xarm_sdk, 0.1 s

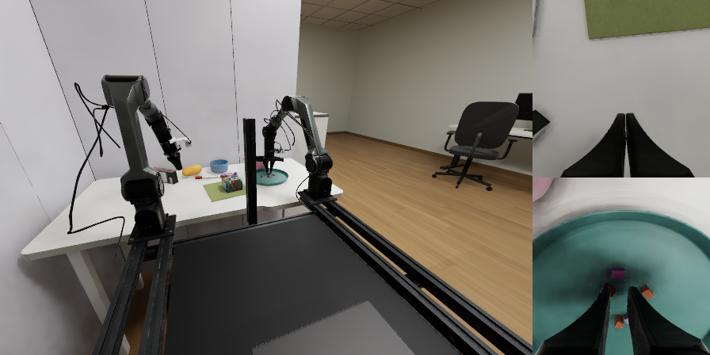R 378 -249 30, -1 0 -100, -58 -82 1, 15. L 313 219 135, 0 -25 -97, -100 -6 2, 0. Camera -613 165 442, 85 -34 -39, -37 -93 0
right.set_servo_cartesian([377.7, -248.7, 30.1, 179.4, 0.4, -35.4])
right.set_gripper_position(125)
left.set_servo_cartesian([313.0, 218.7, 135.0, 178.9, -14.5, -86.5])
left.set_gripper_position(0)

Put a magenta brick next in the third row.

right.set_servo_cartesian([376.7, -246.8, 32.9, 179.1, 0.9, -36.3])
right.set_gripper_position(117)
left.set_servo_cartesian([312.9, 218.6, 134.9, 178.9, -14.6, -86.4])
